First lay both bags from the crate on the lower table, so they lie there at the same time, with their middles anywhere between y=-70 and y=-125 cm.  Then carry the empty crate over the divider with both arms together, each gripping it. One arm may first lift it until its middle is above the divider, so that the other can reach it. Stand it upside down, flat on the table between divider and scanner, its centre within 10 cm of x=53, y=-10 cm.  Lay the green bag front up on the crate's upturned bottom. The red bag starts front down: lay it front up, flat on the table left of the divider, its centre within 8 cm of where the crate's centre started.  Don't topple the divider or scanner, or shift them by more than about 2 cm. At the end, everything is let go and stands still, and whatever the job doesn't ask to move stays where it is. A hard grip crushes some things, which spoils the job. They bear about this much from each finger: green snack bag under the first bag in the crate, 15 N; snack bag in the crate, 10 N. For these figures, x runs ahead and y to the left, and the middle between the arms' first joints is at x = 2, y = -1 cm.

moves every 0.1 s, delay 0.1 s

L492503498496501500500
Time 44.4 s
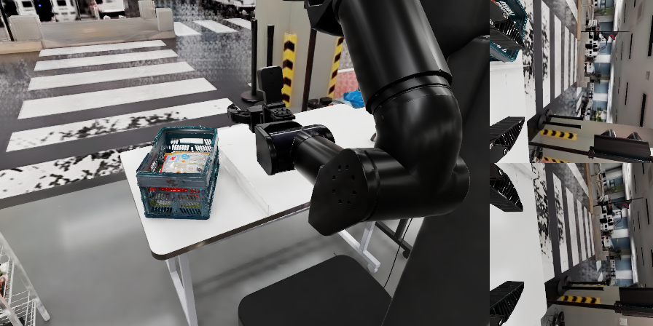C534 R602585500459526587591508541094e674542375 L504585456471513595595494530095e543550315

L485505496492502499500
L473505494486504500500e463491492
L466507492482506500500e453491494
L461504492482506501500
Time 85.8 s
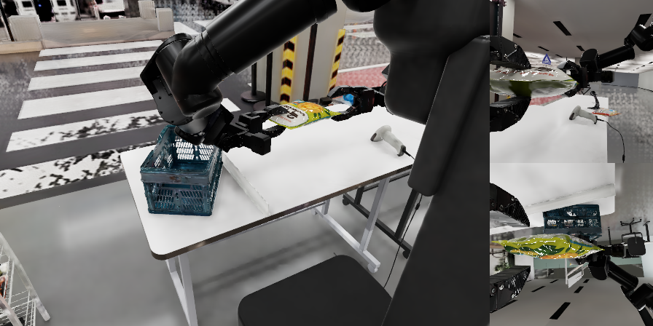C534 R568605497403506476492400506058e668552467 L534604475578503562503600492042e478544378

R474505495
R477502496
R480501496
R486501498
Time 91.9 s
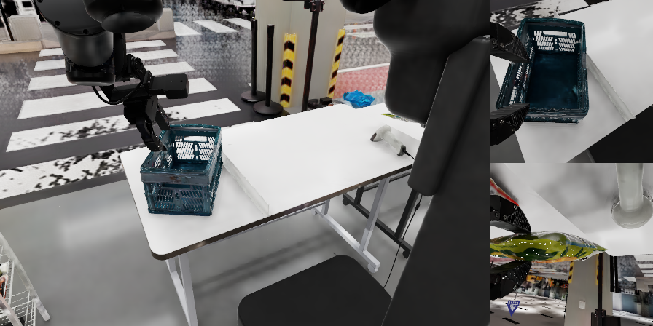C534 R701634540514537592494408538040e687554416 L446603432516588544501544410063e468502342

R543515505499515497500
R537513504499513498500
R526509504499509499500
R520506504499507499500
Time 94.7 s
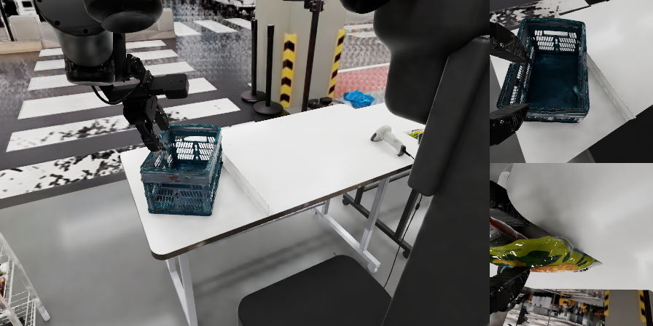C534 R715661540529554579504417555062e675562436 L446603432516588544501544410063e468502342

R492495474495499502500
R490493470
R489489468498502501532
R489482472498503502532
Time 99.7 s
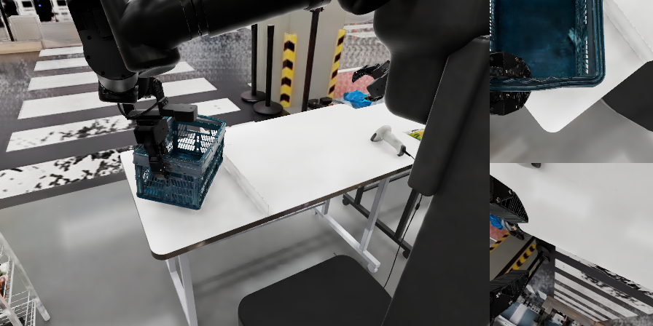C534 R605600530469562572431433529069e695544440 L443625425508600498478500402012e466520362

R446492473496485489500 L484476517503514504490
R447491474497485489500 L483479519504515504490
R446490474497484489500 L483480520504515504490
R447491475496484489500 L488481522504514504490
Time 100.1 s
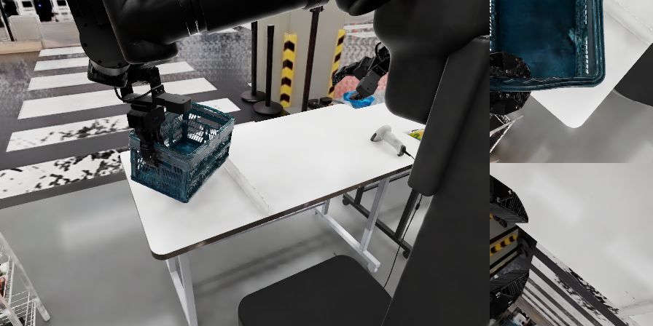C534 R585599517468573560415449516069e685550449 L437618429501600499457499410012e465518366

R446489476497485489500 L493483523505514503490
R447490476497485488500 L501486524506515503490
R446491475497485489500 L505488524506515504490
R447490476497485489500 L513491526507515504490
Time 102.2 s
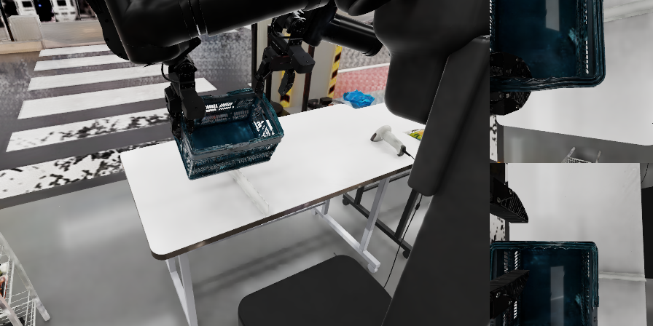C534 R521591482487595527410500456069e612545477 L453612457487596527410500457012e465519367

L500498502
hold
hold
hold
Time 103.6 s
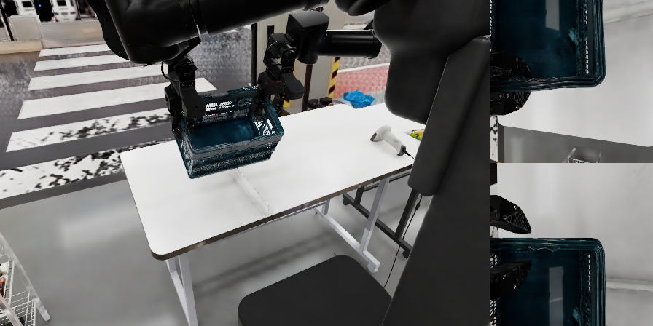C534 R518612489487595528410500456035e611543478 L453611457487595527410500457012e465519367

R500502500500500500460e500496503
R500500499500500500471e500496503
R499499499500499500490
R499499499500499500492 L502501501
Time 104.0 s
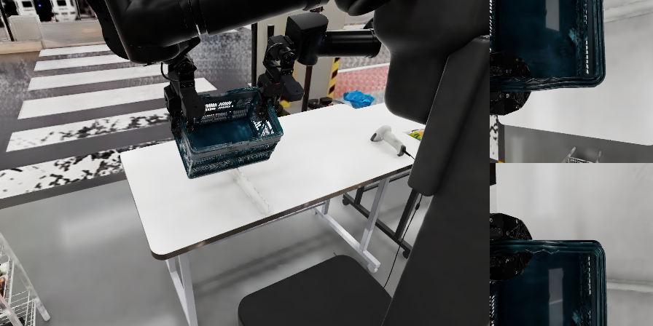C534 R518612489487595528410500457008e613543479 L452611457487595527410500457012e465519367

R499500499500500500492 L502501500
R499500498500500500492
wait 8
R511500501504500502492 L513501503504500501490
R522501505507500504492 L524502506508500503490
R540504506511499506492 L543503508512501506490
R551504508516499508492 L553503511516501508490
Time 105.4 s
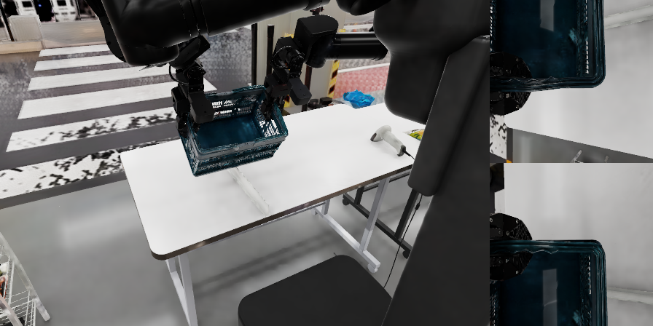C534 R526611493482590539410500457008e624545480 L460611461481590538410500456012e466520362

R558505506516499508492 L562506509517502507490
R558506505515499507492 L562507507516501507490
R558506506516499507492 L562506508516501507490
R558506507516499507492 L562507508516501507490
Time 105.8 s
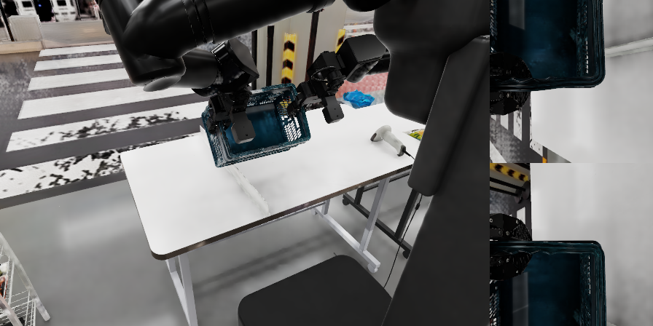C534 R549612499471573561410500457008e650548478 L483611467471574561410500456011e470528358

R558508506516500507492 L562508508516501507490
R557509507515500507492 L561509508516501507490e533552503
R552514506514500507492 L555514507515501507490e539552502
R547517506514500507492 L550518506515500506490
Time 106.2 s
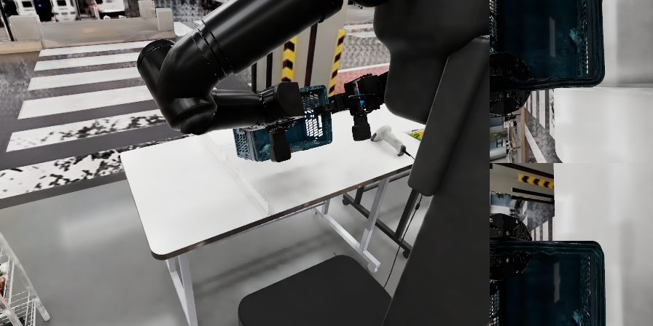C534 R573614505462549579410500457008e671547470 L508613474462549578410500457012e483548361

R538524505513499506492 L541525505514500506490
R532530505512499505492e506518473 L535531505512500506490
R523535505512500505492e494526470 L526536504511501506490
R518538504511500505492 L521539504511501506490
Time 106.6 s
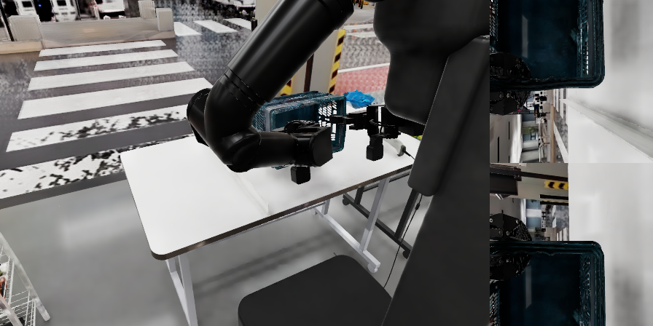C534 R585623509459531586410500457008e674552462 L519622477459532585410501457012e498562364

R512535503508500504492 L515535502509500505490
R509529502506500502492 L512530500506500504490
R503519501504500501492 L506520499503501503490
R501512500 L504513499
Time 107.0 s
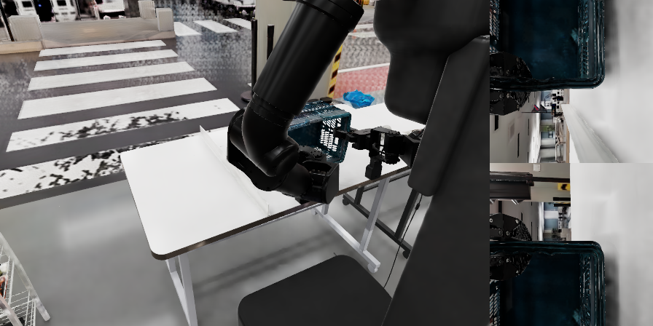C534 R589635510458522588410500457008e668561453 L523634478458522588410501457012e512569368

R499507500 L502507499
R499505500 L503505499
R499503499 L503503498
R499503499 L503502498
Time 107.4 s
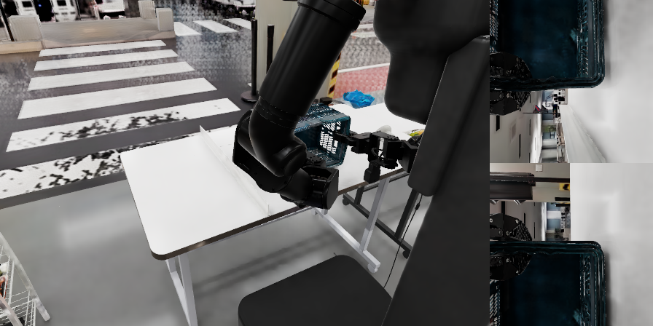C534 R588636510458520588410500457008e665563451 L523636478458522588410501457012e515570370

R499503498 L503502498
R500502498 L503501497
R500502498 L503501497
R500503498 L503502497
R500503498 L503501498
R500502498 L503501498
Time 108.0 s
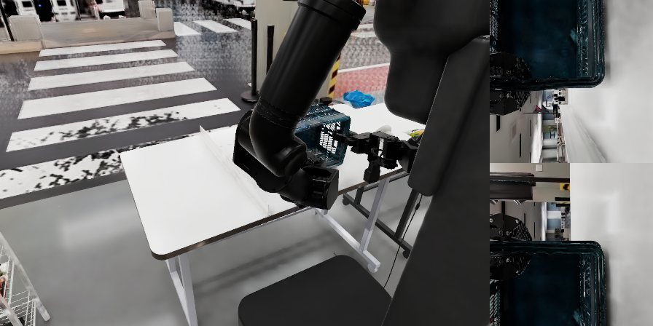C534 R588636510457520588410500457008e665563451 L523636478458521588410501457012e515570370

R500502499 L503501498
R500502499 L502501499
R500502499 L502501499
R500502499499500500528 L502501499500500500526
R500502499499500500528 L502501499500500500526
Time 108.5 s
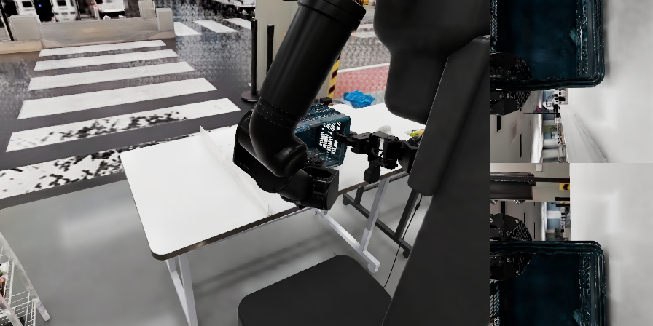C534 R588637510457521588410500457018e665563451 L524636478459521589409501458021e515570369

R500501499500500500523 L500501500499500500521
R500501499500500500510 L495500500499499501508
L495500500
L497500501
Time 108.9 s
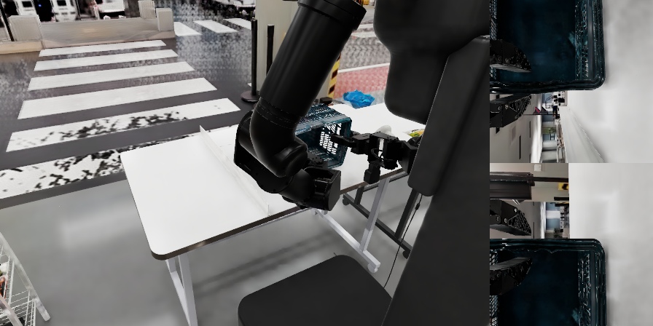C534 R588637510457521588410500456035e665563451 L524636478459522588409500458035e515570369

L498500501
hold
hold
R505496490 L504496490
R510493480 L509492480
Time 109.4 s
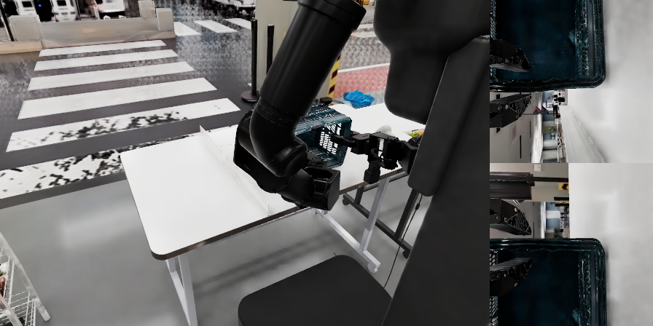C534 R589635507457520588410500457035e667562450 L524635476457521588410500457035e514570366

R518489465 L519489463
R523485455 L524486453
R524488459496497499470 L520488454498504497471
R524491469494495499470 L512490461497506495471
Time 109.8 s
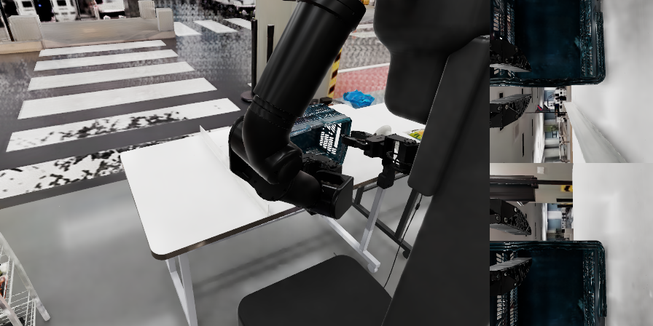C534 R597631493456522587411499455027e675557450 L531630461459522589409500458028e509566359

R525493488492491499478 L497494471495509494479
R524497497489488500494 L490497479493512492495
R525496508489487500500e532462514 L480498484492513491500
R523497511488486500500e529460514 L478497488492515491500
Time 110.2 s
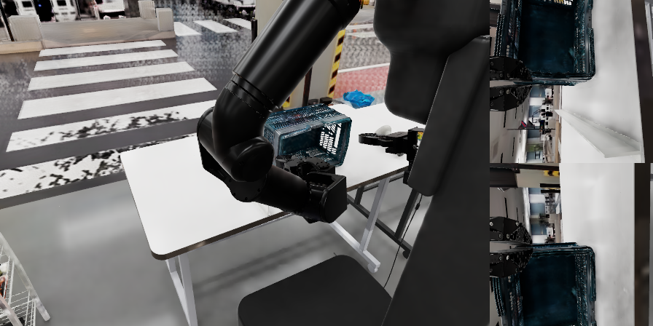C534 R607630491441537572421490440001e689543455 L526629451480536591403509476003e493554350

R521499515487488499500 L478499494491513491500
R515500516487489498500 L480501498490510491500
R502503519486493496505 L485503510488507491500
R495507523485496494505 L486507518486504492500
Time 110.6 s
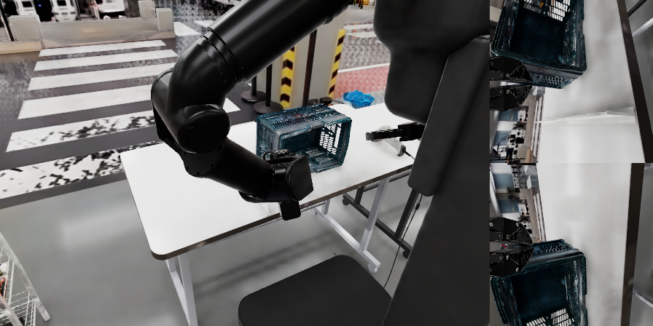C534 R613633497436554554428480434001e695530461 L518633451498554584403520485003e481543349

R484506526484498494500 L489505528486502492500e488489513
R481506530485499493500 L489508531484501492500
R477505530485499494500 L489508533484500492500
R479506532485500493500 L490506535485500493500
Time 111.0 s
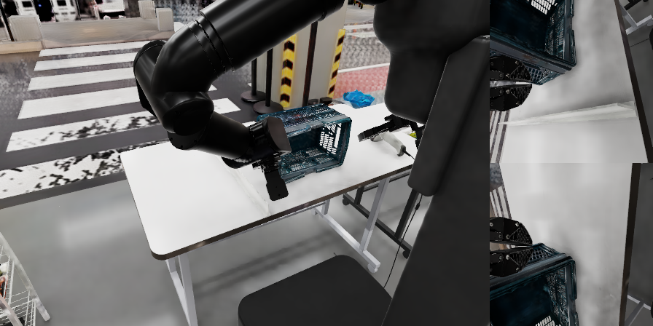C534 R608638504442571539426473438001e694525467 L515638460507571570406527481003e477540356

R479506532485499493500 L489509534485500493500
R478506533485499493500 L487509535485500493500
R480508535485500492500 L485510534484500493500
R479507535485500493500 L484511534484500493500
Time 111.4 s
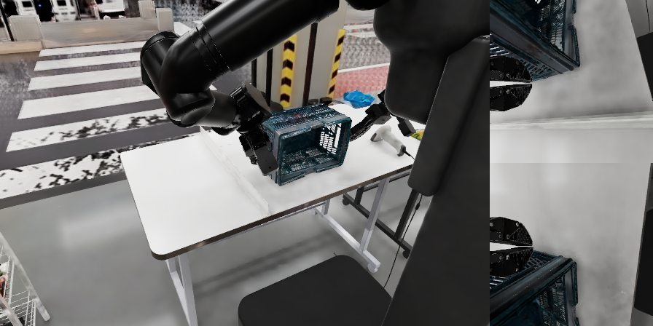C534 R599645515452587515422466447001e682527477 L512644474518586548410534473003e477542376

R481506531486500493500 L487510530485499494500
R484506526487500493500 L490509526486499494500
R485505519488501494500e454513518 L495508520487499495500
R487505515489501494500e453511514 L497508517487499496500
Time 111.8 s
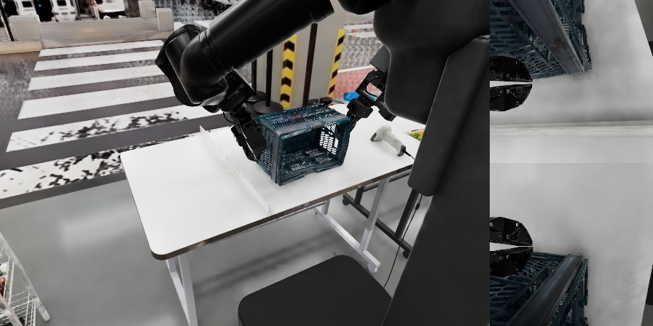C534 R594648522461592499419465452001e665532485 L510647482526591532413536467003e483542395

R487504510490501495500 L501508513488499496500
R486503509491501495500 L501506512490499496500
R487503505493501496500 L503506510492499497500
R488502503495501496500 L504505509493499499500
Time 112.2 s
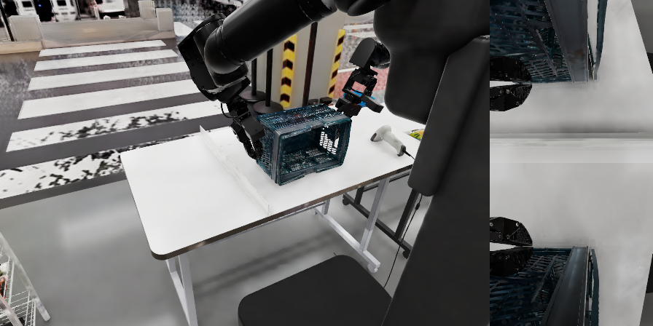C534 R588650523468593485416465459001e646535489 L513650488532593517416536461003e493540414

R489501499497500498500 L506503506496500499500
R485499497 L511500507
R484497494 L514499506
R483496492 L516498506
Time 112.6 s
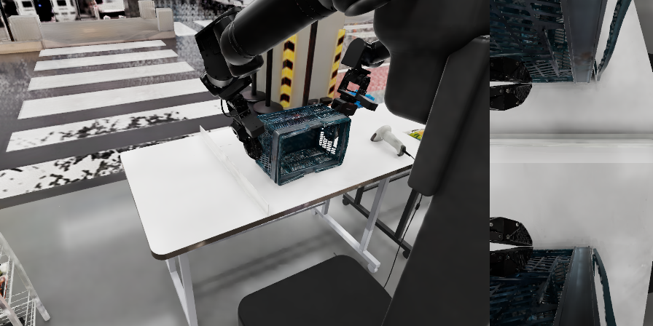C534 R588651524471595485415467459000e639535490 L512651488531594514415534459001e499539420

R483496493498499503505 L515497506501500498505
R483496493498499504505 L515497506501500497505
R484496493498499503505 L516496506501501496505
R484495493498499503505 L516496506501501497505
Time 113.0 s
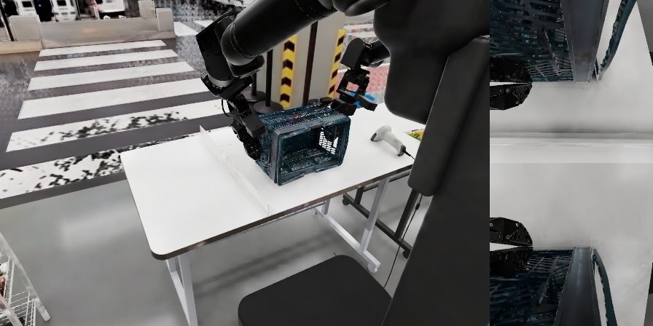C534 R587651524472595485414468459000e639535489 L512651488530594514415533458000e499539421

R484495493499499504505 L516496506501501497505
R484495493499499504505 L516496506502501496505
R484495493498499504505 L516496506502501497505
R484495493498499504505 L516496506502501497505
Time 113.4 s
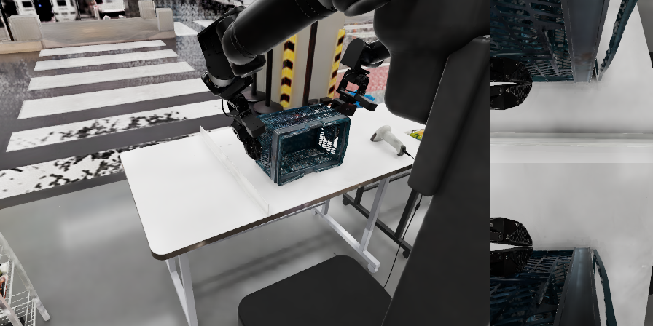C534 R587651524471595485415468459000e639535489 L512651488529595514415532459000e500539421

R484495493498499503505 L516496505501500496505
R484495493498499503505 L516496505501500496505
R484495493499499503505 L516496506501501496505
R484495493499499504505 L517496506502501496505
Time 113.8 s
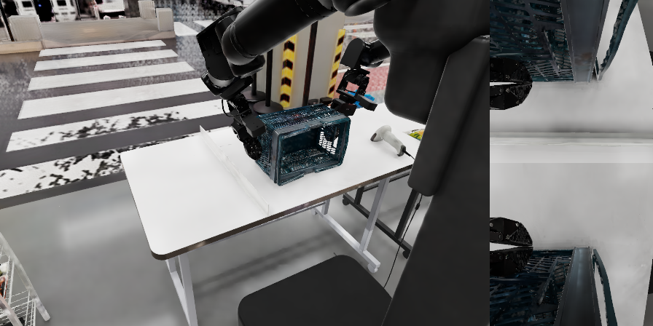C534 R587651524472595485414468459000e639535489 L512651488530594514415533458000e500539421

R484495493498500504505 L516496506502501497505e501502499
R484495493498500504505 L517496506502500496505
R484495493498499504505 L517496505501501496505
R483495493498499504505 L516496505501501496505
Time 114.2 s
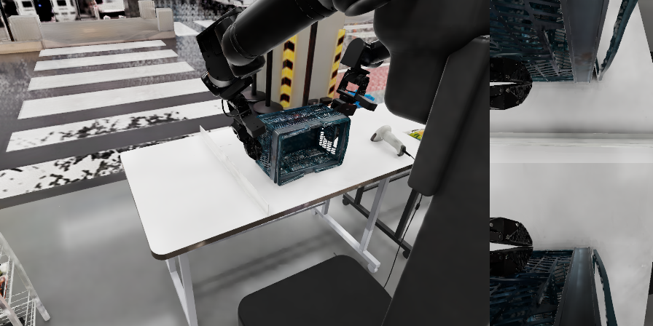C534 R587651524471595485414468459000e639536489 L512651488530594514415533458000e500539421

R484495493498499504505 L516496505501501497505
R484495493499499504505 L516496506501501497505
R484495493499499503505 L516495506502501497505
R484495493498499503505 L516496506502501497505
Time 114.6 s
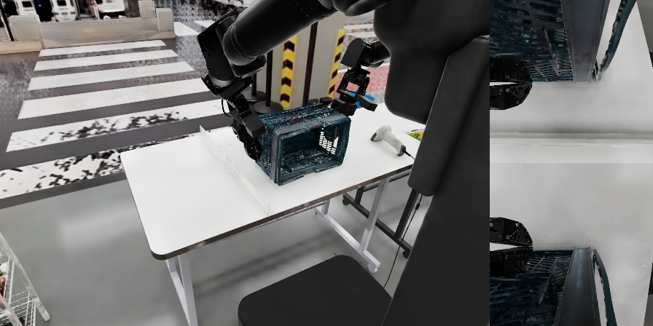C534 R587651524472595485414468459000e639536489 L512651488529595513415532459000e500539421

R483495493498499504505 L516496506502500496505
R483495493498499504505 L516496506501500496505
R483495493498499504505 L516496506501501496505
R484495494498499504505 L516495506501501496505
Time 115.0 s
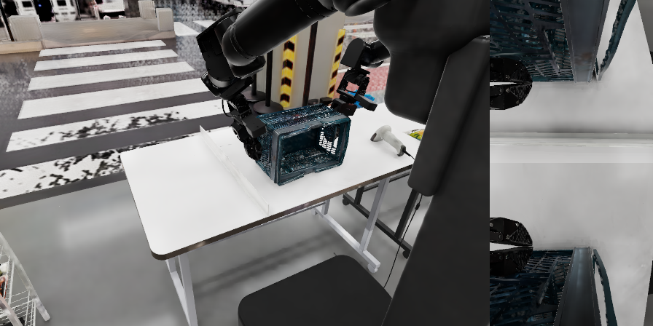C534 R587651524471595485414468460000e639536489 L512651488530595514415533458000e500539421

R484495494499499504505 L516495506502501497505
R484495494499499503505 L516495506502501497505
R484495494498499503505 L517495506502500496505
R484495494498499504505 L517496506501500496505
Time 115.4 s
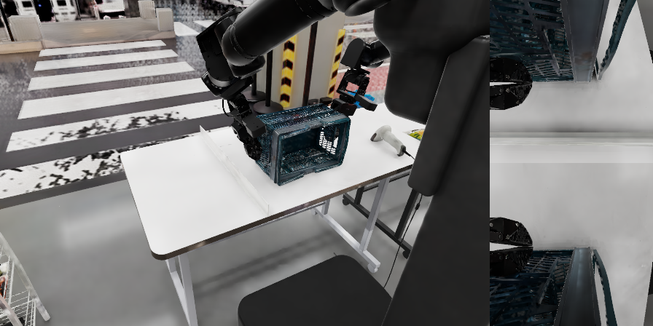C534 R587651524472595485414468459000e639536489 L512651488529595514415532459000e500539421

R484495494499499504505 L517496506501501496505
R484495494499499504505 L516496506501501496505
R484495493498500504505 L516495506502501496505
R484495493498500504505 L516495506502501497505
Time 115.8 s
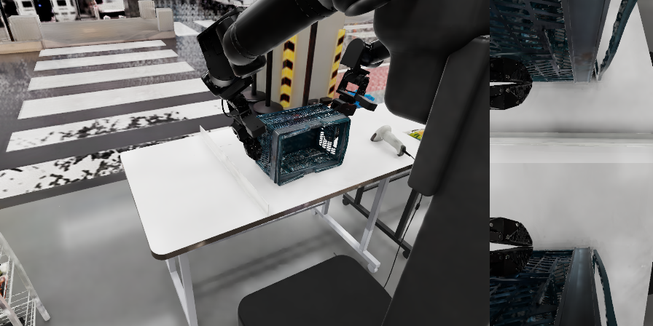C534 R587651524472595485415468459000e639536489 L512651488530595513415532458000e500539421

R484495494498500504505 L516495506502501496505
R484495494499499503505 L517495506502501496505
R484494494499499503505 L516496506501500496505
R483494493498499504505 L516496506501500496505
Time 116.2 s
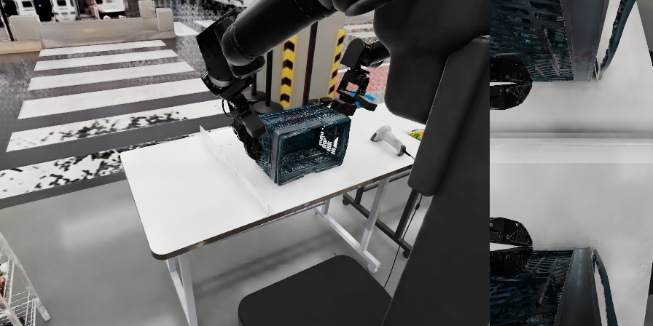C534 R587651524472595485414469459000e639536489 L512651488530595514415533459000e500539421

R484494494498500504505 L516495506501501497505
R484495494498499504505 L516495507502501497505
R484495494498499504505 L516495507502501496505
R484495493499499504505 L516495506502501496505
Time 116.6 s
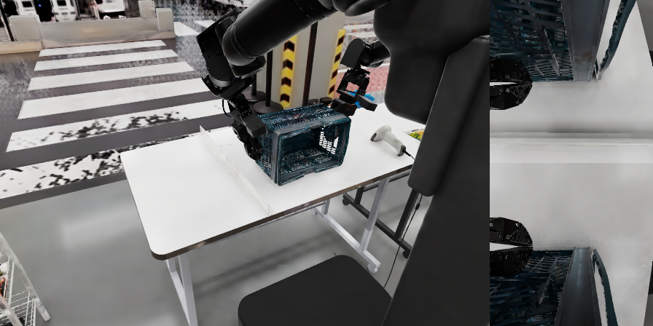C534 R588652524472595485414468459000e639536489 L512651488530594514415533459000e500539421

R483494493499499504505 L515496505501501497505
R483494493498500504505 L515495506501501497505
R483494494498500504505 L516495506501500496505
R484495494498499503505 L516495507502501496505
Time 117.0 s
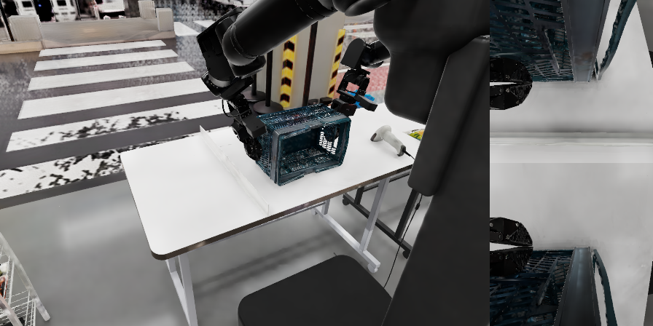C534 R588652524471595485414468460000e639536489 L512651488530595513415533458000e500539421

R484495494498499503505 L516495507502501496505
R483494494499499504505 L515495506502501497505
R483494494499499504505 L515495506502500497505
R484494494498499504505 L516495507502500496505
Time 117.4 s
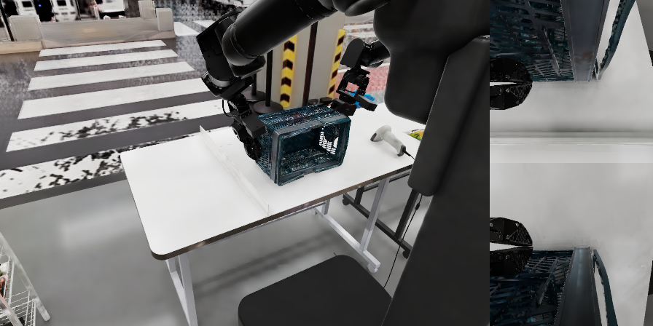C534 R587652524472595485415468459000e639536489 L512651488529595514415532459000e500539421

R484494494498500504505 L517495507501501496505e505500504
R483494494499499504505 L516496506501501496505
R483494494499499504505 L515495507502500496505
R483495494498499504505 L516495507502500497505
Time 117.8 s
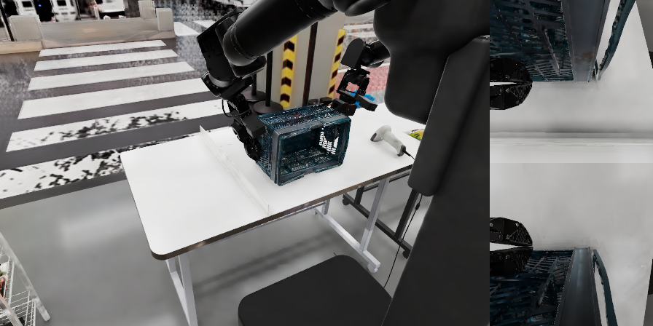C534 R587652524472595485415468459000e639536489 L512651488530595514415533459000e500539421

R484494495498500504505 L516495507502501497505
R484494495499499503505 L517495506502501496505
R483494494499499504505 L516495506501501496505
R483494494498499504505 L516495506501501496505
